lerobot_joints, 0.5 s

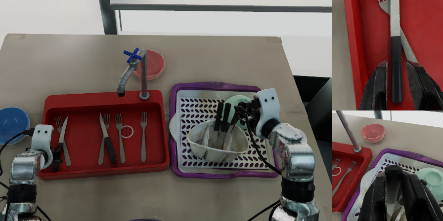R joints -67 -70 10 18 58 67 29, 402 -236 271, 81 38 -44, 39 -92 -7, 17. L joints -52 57 -15 28 -41 69 -15, 378 293 54, 57 -4 -82, -6 -100 0, 21. Camera 12 2 885, 52 -6 -85, -3 -100 6
{"right_j1.pos": -66.9, "right_j2.pos": -70.4, "right_j3.pos": 9.7, "right_j4.pos": 17.9, "right_j5.pos": 57.7, "right_j6.pos": 66.5, "right_j7.pos": 29.4, "right_grip.pos": 20, "left_j1.pos": -52.0, "left_j2.pos": 56.8, "left_j3.pos": -14.8, "left_j4.pos": 28.1, "left_j5.pos": -40.5, "left_j6.pos": 68.8, "left_j7.pos": -14.9, "left_grip.pos": 26}

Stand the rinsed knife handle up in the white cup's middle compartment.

{"right_j1.pos": -80.3, "right_j2.pos": -58.6, "right_j3.pos": 25.1, "right_j4.pos": 49.0, "right_j5.pos": 44.2, "right_j6.pos": 62.9, "right_j7.pos": 39.8, "right_grip.pos": 0, "left_j1.pos": -49.5, "left_j2.pos": 53.4, "left_j3.pos": -16.9, "left_j4.pos": 33.5, "left_j5.pos": -38.2, "left_j6.pos": 62.2, "left_j7.pos": -15.8, "left_grip.pos": 25}
